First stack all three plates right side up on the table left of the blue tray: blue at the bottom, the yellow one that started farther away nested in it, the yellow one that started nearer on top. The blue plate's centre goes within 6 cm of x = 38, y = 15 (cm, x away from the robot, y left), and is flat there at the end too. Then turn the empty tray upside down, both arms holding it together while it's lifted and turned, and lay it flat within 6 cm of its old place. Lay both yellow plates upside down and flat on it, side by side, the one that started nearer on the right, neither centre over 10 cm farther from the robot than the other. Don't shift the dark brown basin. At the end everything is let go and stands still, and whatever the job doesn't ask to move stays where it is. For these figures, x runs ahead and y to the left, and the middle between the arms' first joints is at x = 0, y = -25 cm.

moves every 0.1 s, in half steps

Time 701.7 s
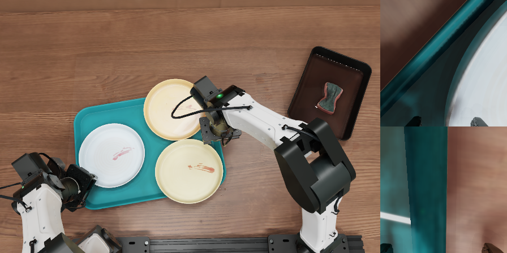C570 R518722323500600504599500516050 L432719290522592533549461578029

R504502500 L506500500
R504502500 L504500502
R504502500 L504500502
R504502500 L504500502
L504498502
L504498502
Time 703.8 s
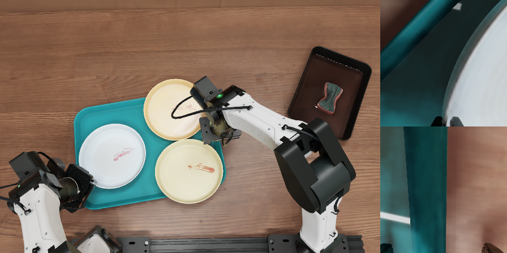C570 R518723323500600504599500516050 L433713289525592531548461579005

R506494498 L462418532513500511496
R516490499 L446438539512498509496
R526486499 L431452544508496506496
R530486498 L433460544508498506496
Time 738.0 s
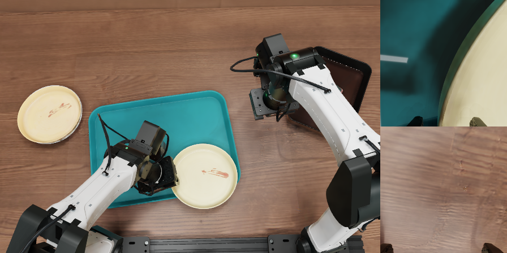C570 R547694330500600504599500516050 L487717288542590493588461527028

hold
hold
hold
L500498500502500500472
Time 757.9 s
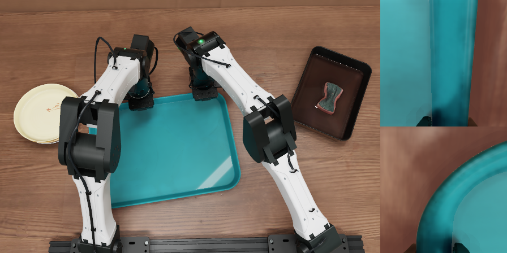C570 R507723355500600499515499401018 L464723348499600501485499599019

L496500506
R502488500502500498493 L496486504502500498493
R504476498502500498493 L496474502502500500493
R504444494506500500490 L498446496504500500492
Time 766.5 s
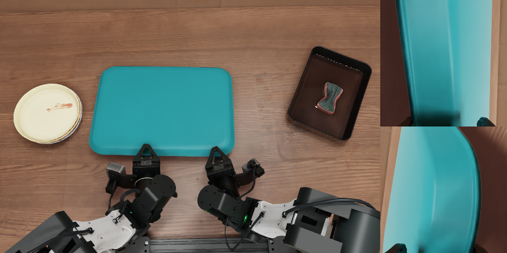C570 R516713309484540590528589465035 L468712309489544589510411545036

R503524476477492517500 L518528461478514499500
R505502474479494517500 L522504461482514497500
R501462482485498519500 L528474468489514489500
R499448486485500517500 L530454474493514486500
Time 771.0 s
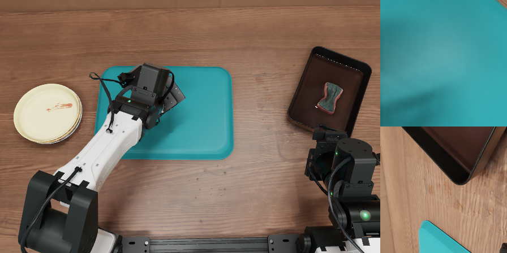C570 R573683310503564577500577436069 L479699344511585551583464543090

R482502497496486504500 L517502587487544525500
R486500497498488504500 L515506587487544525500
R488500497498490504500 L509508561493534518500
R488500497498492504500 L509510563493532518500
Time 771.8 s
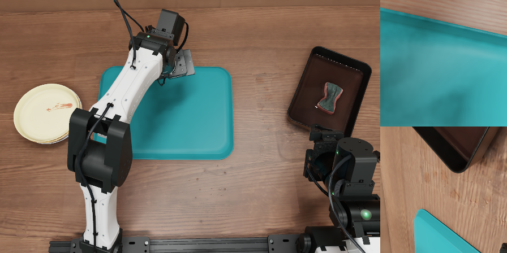C570 R570683310497565576502576435069 L484701366506595532598489515090

L502512564493526516500
L497520554495522514500
L493522546497516514500
L492522542497512512500
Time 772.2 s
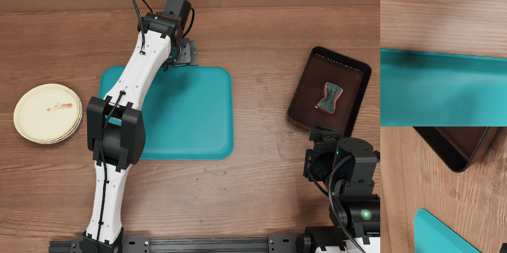C570 R570683310497565576502576435069 L487703374504596528600495504090

L488522533497510512500
L488522529497508510500
L487516521500506508500
L487518517
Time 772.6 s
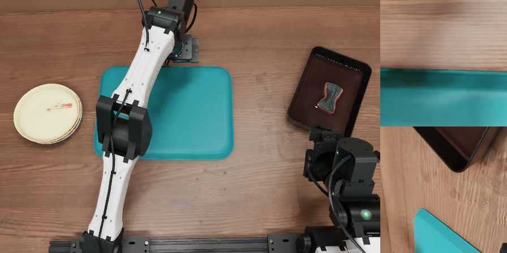C570 R570683310497565576502576435069 L487704377502596526600498500090

L485522513
L485526515
L485530515
L485526513
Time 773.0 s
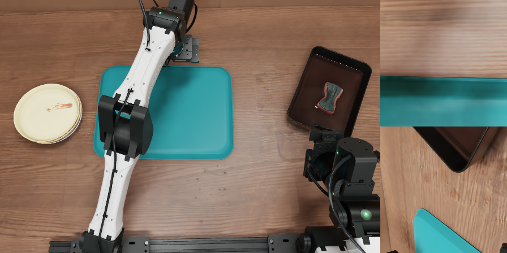C570 R570683310497565576502576435069 L487706379502596527600499499090

L485518509
L486512507
L484512505
L484512505
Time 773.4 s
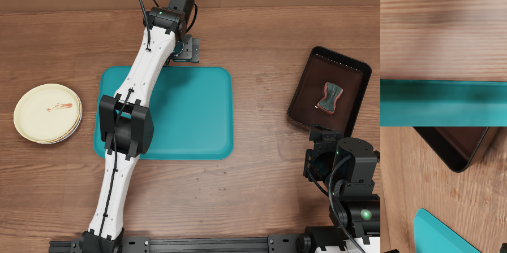C570 R570683310497565576502576435069 L487707379502596527600499499090

L484512505
L488512503
L492510502
L498504502
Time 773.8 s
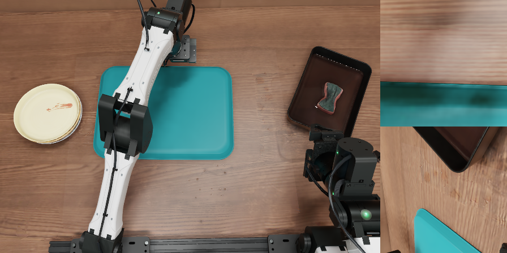C570 R570683310497565576502576435069 L485708380500597526600500500090

hold
hold
hold
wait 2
L499514510
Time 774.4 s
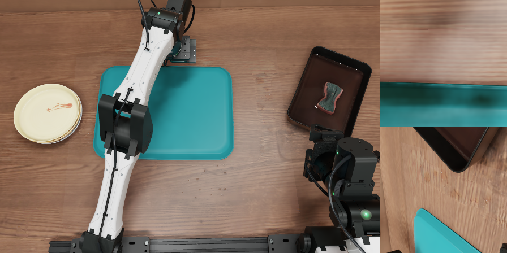C570 R570683310497565576502576435069 L485708380500597526600500499090

L501530518
L499556526502502500500
L498572530
L495556516
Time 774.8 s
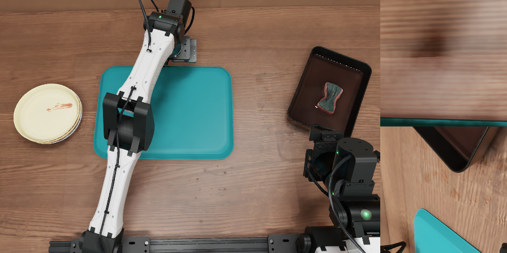C570 R570683310497565576502576435069 L485717385500596528600500499090

L496548498
L500532492
L498520466494500500500
L495498444492500502500
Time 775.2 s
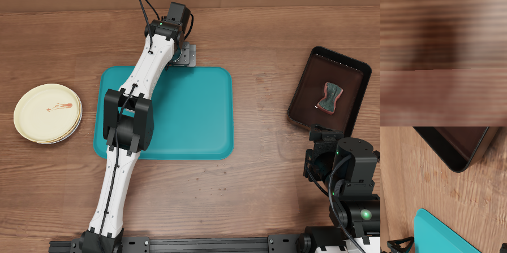C570 R570683310497565576502576435069 L485723385501596529600500499090

L492498423488500501500
L491498413488502501500
L491496405488502501500
L495496410488502501500
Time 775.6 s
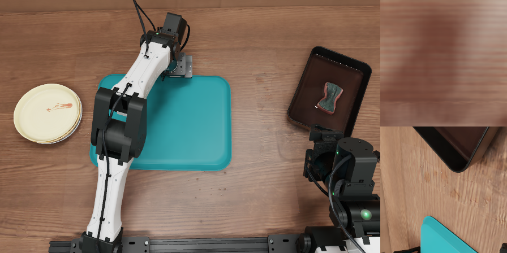C570 R570683310497565576502576435069 L482723374500597526600500499090

L498496428490500499500
L499496438490500499500
L503496444492500498500
L505496444492502498500
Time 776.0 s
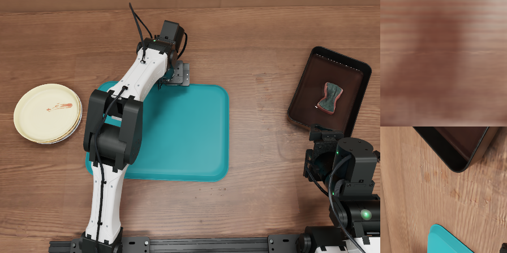C570 R570683310497565576502576435069 L480723368499597523600501500090

L507496446492502498500
L509494450492502498500
L510494459494502498500
L512494459494502498500
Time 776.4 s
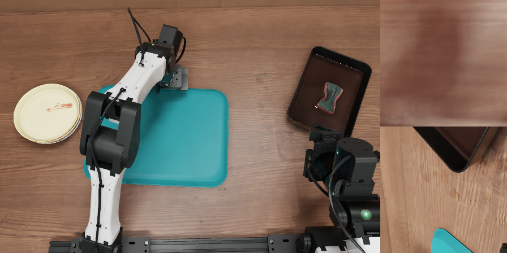C570 R570683310497565576502576435069 L479723365498598522600502500090

L512494459494502498500
L513494455494502498500
L512494459494502496500
L514494463494502496500
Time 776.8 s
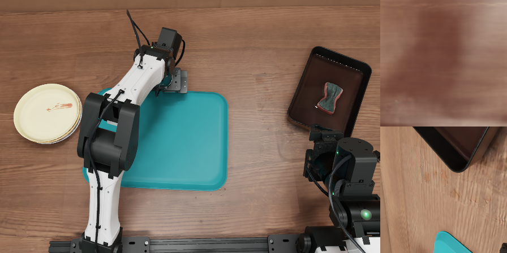C570 R570683310497565576502576435069 L478723362498598521600502500090

L516494469494502496500
L516494471494502496500
L516494471496502496500
L516494471496502496500
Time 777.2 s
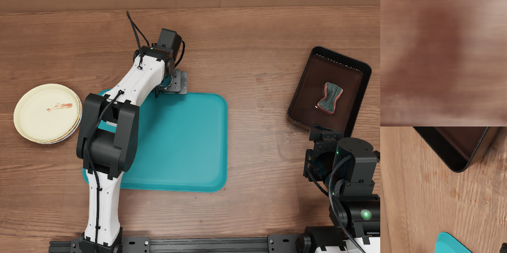C570 R570683310497565576502576435069 L478723361498598521600502500090

L515494477
L513494487
L510494495
L506494498
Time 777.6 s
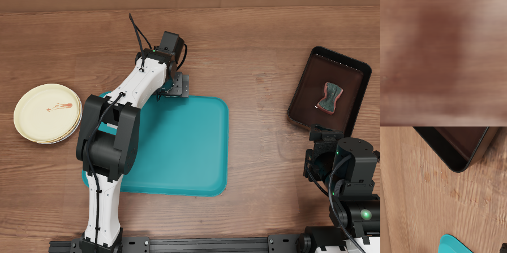C570 R570683310497565576502576435069 L480723359499598520600501499090

L504494500
L502494500
L500496502
L500496502
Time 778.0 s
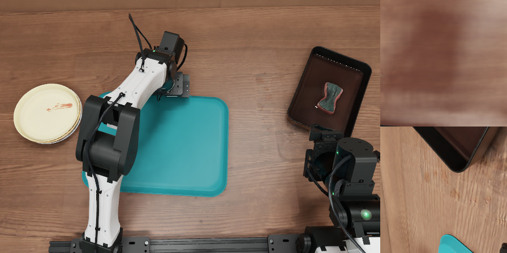C570 R570683310497565576502576435069 L480722358500598520600500499090

L500496502
L498498502
L498498504
L498498502
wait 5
L498480506
L496464508
L483434513502498498460
L471408520508496496460
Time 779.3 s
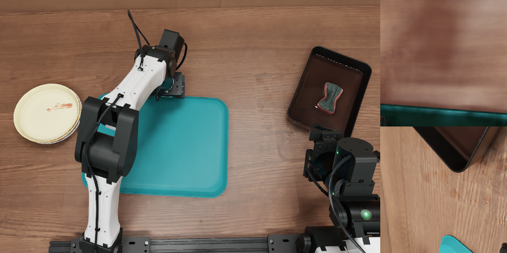C570 R570683310497565576502576435069 L479718355499599515600501499060

L453408517512494493460
L433420512515492491475
L424444500510492493487
L421468482504492494500
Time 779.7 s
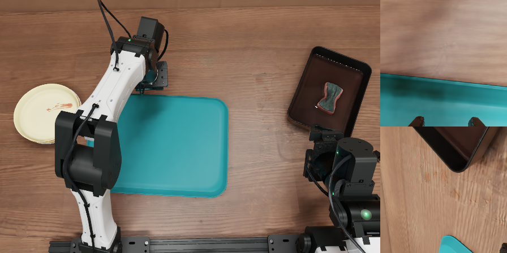C570 R570683310497565576502576435069 L470704355502598522600497505026

L423478474502494494500
L425478476502494494500
L425470480504492492500
L423470480504492492500
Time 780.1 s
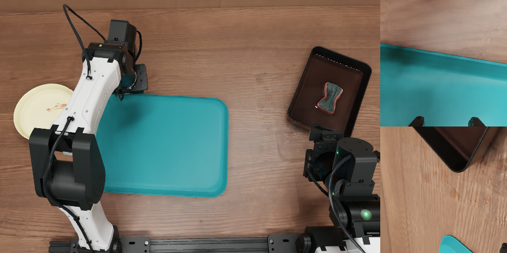C570 R570683310497565576502576435069 L458699350503597523599494511026

L425472478504494492500
L423474474502494492500
L425474472502494492500
L427476474502496492500
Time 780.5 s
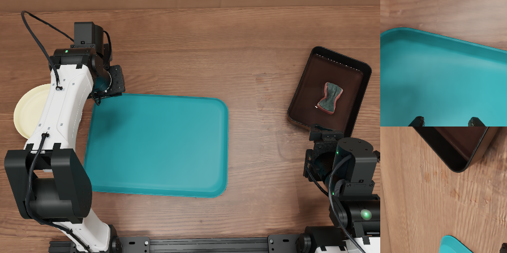C570 R570683310497565576502576435069 L445693346505597526598490517026

L425476474502496492500
L425478472502496492500
L425478472502496492500
L425482472504496492500
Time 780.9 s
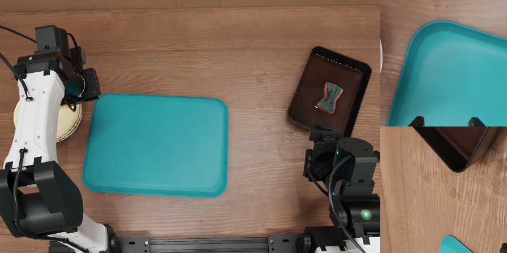C570 R570683310497565576502576435069 L433688341507596527596486523026

L423484474505496490500
L425488472505496490500
L425490472505496490500
L423486476506496492500
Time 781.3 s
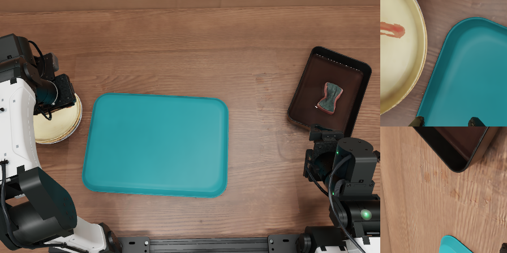C570 R570683310497565576502576435069 L420685335510595529594482529026

L423484476506496492500
L419482479508496492500
L417476483510496493500
L415478487512496495500
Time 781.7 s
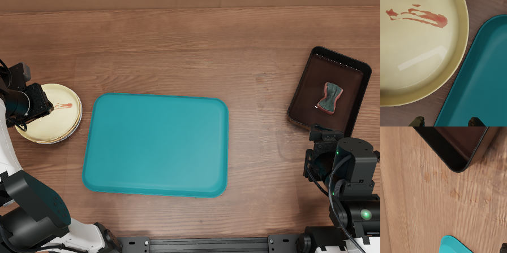C570 R570683310497565576502576435069 L408683328512594531591477535026

L415488487510496495500
L413500487508496492500
L413508487507496490500
L411510485507496490500
